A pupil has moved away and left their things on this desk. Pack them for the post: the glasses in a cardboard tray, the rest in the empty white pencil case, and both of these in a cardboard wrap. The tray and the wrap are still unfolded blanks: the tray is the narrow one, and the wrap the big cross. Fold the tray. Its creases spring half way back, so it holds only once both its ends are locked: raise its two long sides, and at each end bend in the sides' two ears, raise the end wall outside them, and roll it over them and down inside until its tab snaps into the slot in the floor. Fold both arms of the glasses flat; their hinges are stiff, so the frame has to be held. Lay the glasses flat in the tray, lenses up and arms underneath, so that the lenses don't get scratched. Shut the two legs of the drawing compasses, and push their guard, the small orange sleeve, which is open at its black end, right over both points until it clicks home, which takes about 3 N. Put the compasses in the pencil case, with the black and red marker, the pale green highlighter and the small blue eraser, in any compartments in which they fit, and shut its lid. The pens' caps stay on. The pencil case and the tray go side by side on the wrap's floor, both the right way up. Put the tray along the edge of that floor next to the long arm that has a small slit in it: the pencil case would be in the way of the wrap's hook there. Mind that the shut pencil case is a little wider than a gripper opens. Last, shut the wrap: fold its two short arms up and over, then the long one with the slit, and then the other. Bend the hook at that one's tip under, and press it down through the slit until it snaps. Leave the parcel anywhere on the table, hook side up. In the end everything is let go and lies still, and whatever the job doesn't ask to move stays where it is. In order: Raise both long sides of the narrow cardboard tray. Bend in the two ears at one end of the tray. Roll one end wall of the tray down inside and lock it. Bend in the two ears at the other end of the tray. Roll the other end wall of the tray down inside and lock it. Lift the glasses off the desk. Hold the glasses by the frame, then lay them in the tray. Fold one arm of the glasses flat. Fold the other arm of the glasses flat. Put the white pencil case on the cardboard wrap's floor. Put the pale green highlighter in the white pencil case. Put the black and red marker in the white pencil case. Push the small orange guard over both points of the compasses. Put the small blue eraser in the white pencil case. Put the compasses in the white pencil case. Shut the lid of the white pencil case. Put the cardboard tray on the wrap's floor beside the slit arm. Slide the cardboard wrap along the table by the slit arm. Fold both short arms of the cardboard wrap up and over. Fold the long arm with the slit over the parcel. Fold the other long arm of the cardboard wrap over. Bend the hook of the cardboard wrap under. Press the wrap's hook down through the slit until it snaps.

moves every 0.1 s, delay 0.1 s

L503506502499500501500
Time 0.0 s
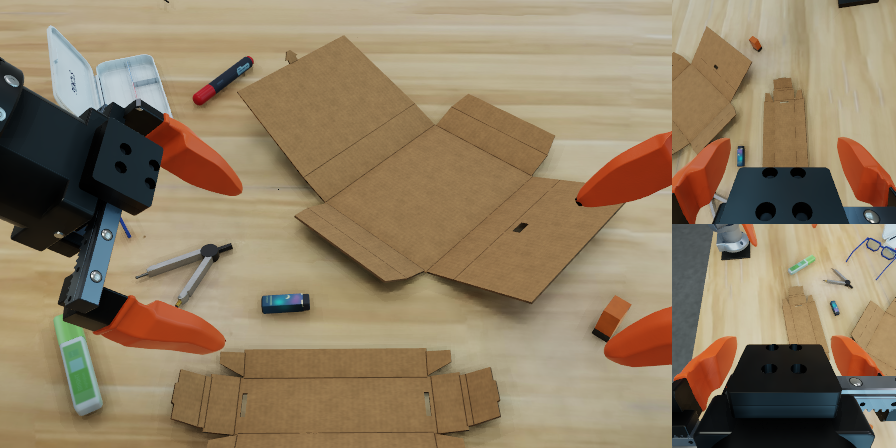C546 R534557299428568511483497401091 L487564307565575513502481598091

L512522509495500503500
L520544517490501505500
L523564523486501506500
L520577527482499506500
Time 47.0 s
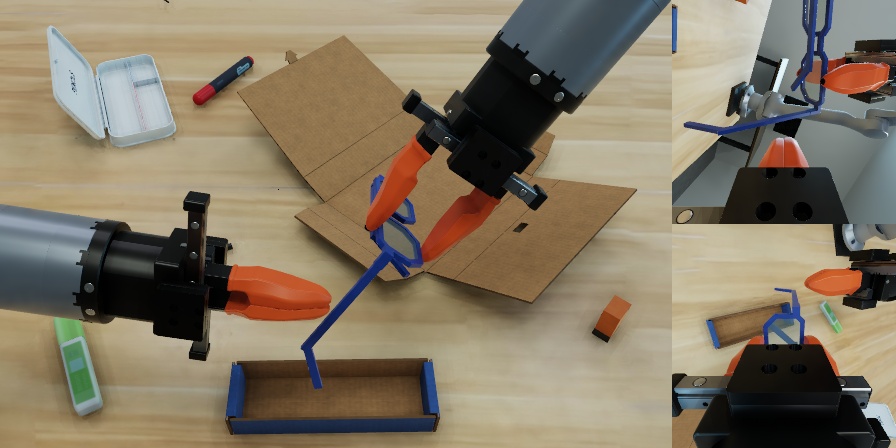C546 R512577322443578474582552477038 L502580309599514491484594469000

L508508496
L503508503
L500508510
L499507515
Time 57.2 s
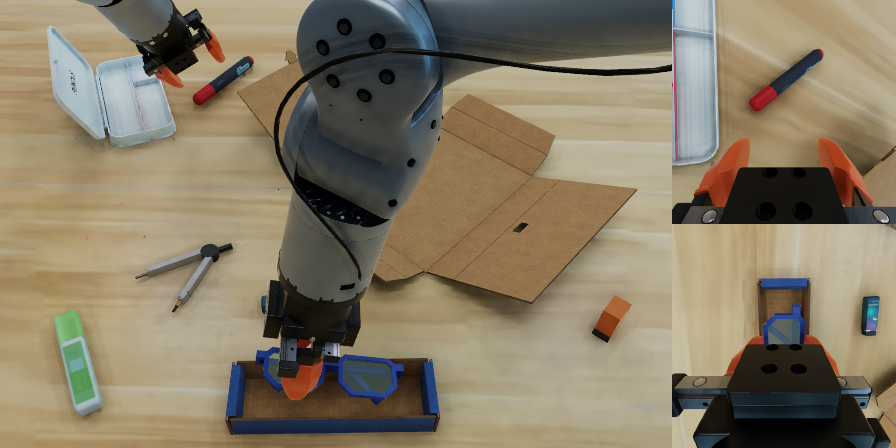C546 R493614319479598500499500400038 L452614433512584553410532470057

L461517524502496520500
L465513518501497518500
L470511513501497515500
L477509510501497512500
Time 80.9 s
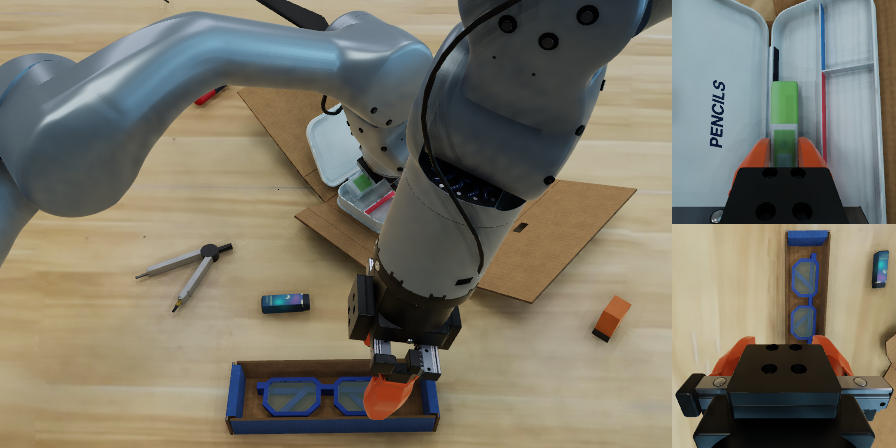C546 R509604311479598500499500400055 L517625397501577564439450561031

hold
hold
hold
L500493499
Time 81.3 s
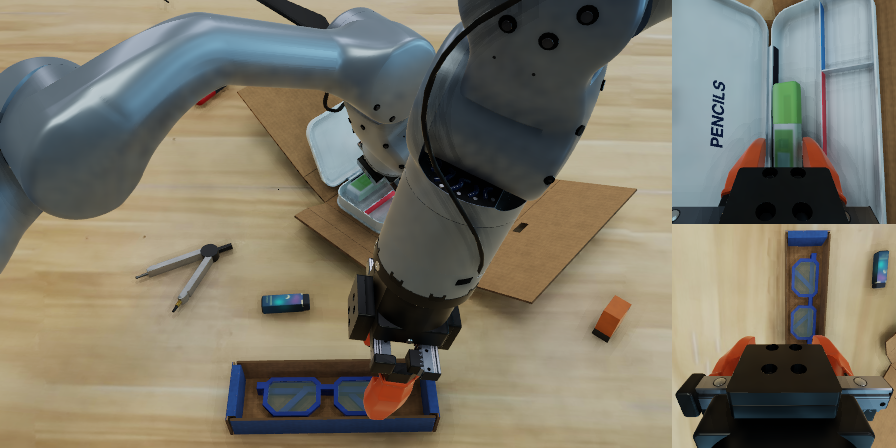C546 R509604311479598500499500400055 L517625397501577564439450561031

L500486500
L501477501501500499511
L501474500501500499511
L492465510502500498506
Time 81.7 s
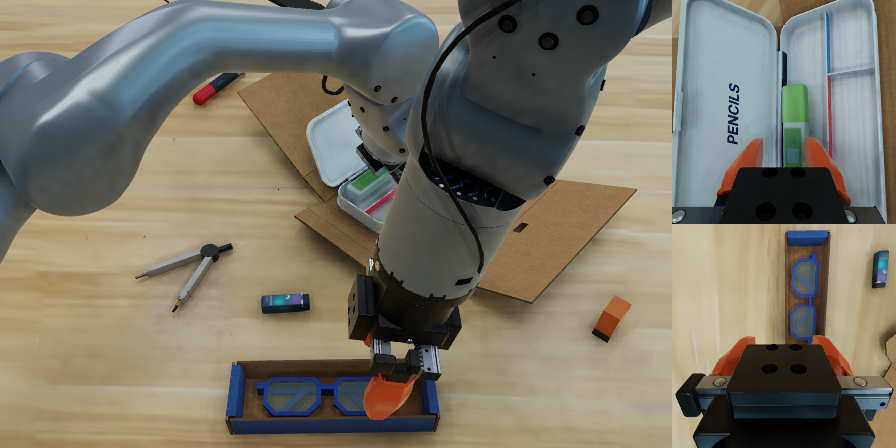C546 R509604311479598500499500400055 L517618396501577564439449561040

L483458520504500497500
L476454526505499496500
L476456524505500497500
L476455524505500497500
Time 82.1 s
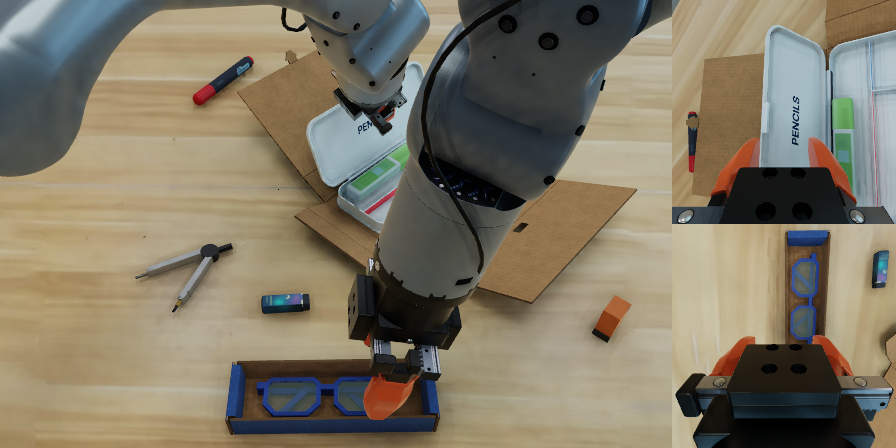C546 R509604311479598500499500400055 L510603404504573568438448559041

L476455524505499496500
L477455524505499496500
L477455524505500497500
L485473514503500498500
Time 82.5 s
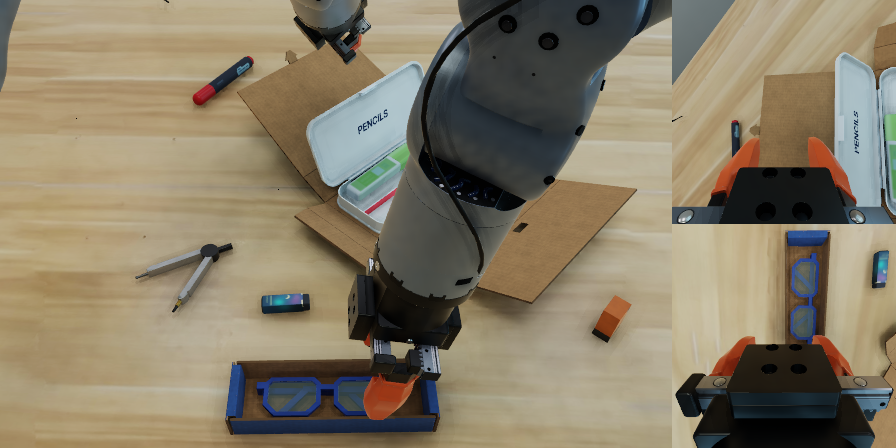C546 R509604311479598500499500400055 L501586414507568573436447556041

L494490505
hold
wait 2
L498503505499500499500
L491516519496499494500
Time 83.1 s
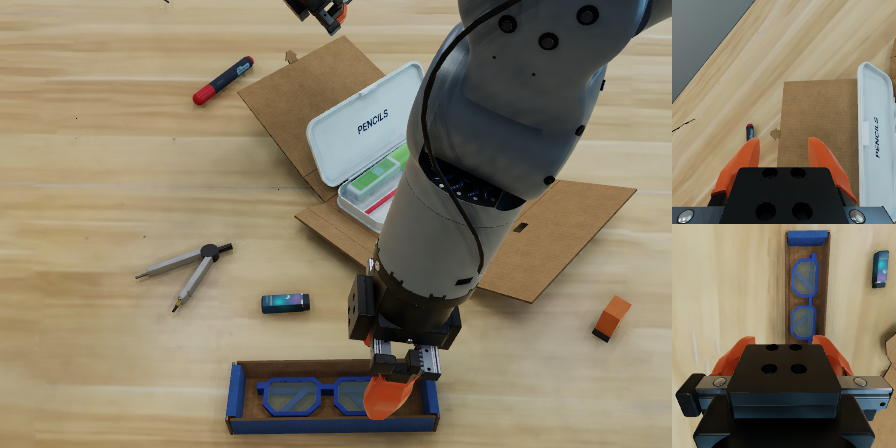C546 R509604311479598500499500400055 L499581416509567574434448555041

L478533537493497489500
L462543552492495485500
L451547558492495482500
L442547558492494480500
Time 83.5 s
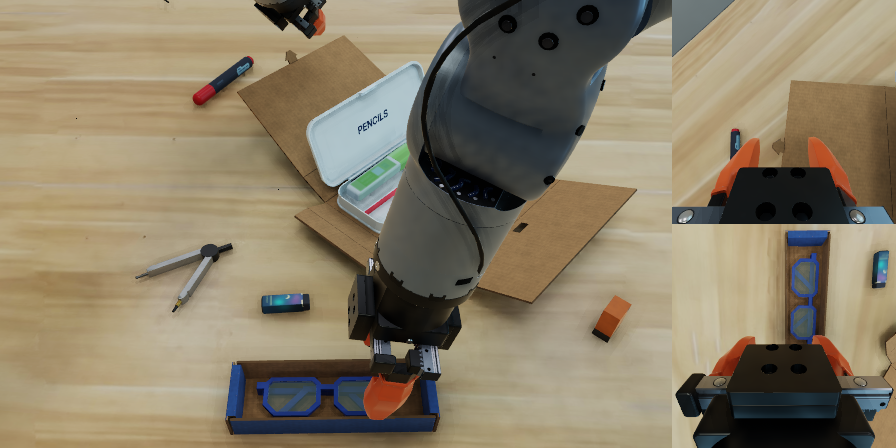C546 R509604311479598500499500400055 L488596435523571567424470557041

L436544552493494481500
L438536543495495483500
L448528531496496486500
L466517518498497492500
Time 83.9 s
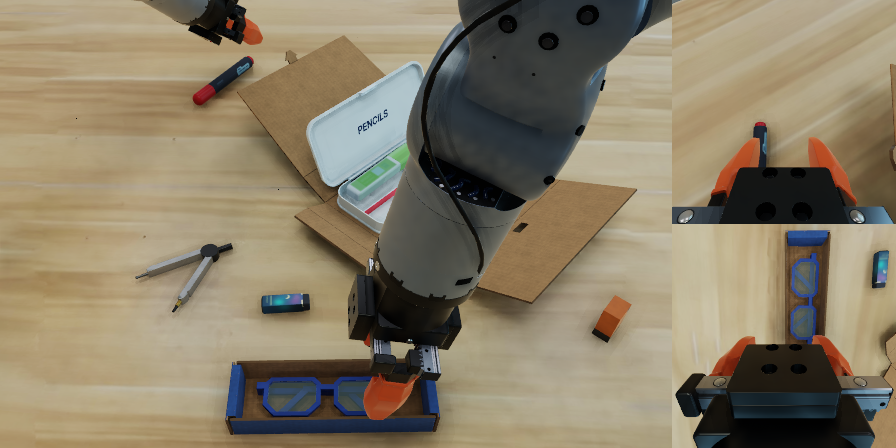C546 R509604311479598500499500400055 L465611452537569562416496554041

L485507507
L498502501
hold
hold
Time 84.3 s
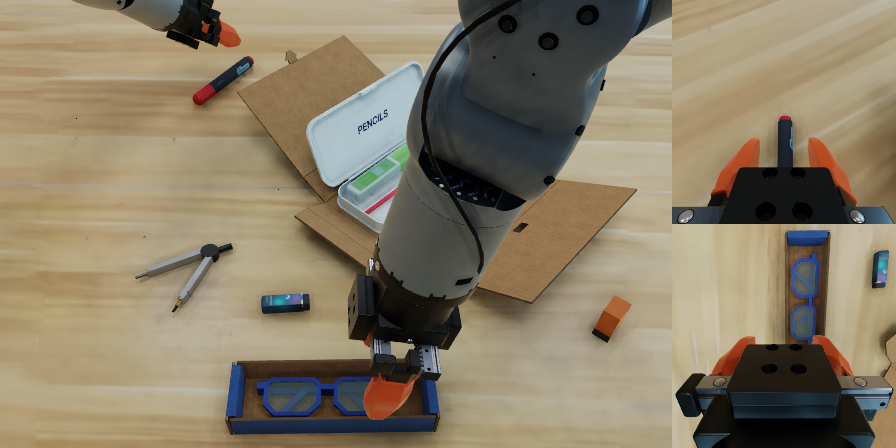C546 R509604311479598500499500400055 L462612454538568563415498553041

hold
L501507500499500500500
L500513500498500500500
L500515500
L500515500498500501500
L500516499
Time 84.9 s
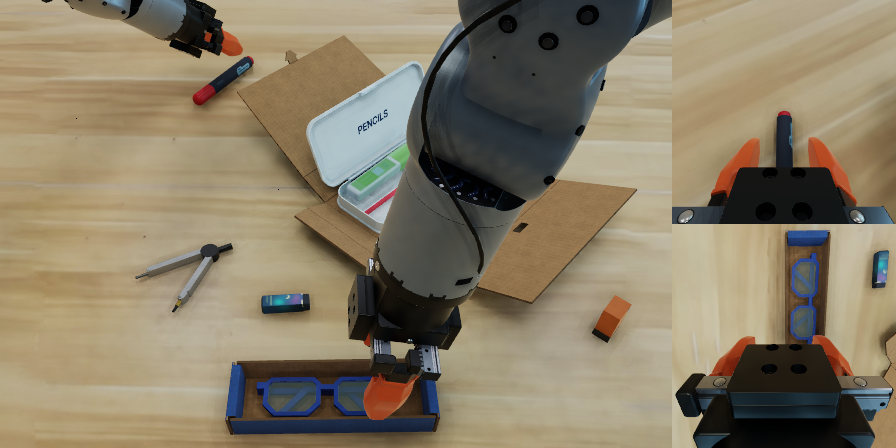C546 R509604311479598500499500400055 L462618454537570561415499553041

L500515500498501501500
L500516499497501501500
L500510500
L500510500
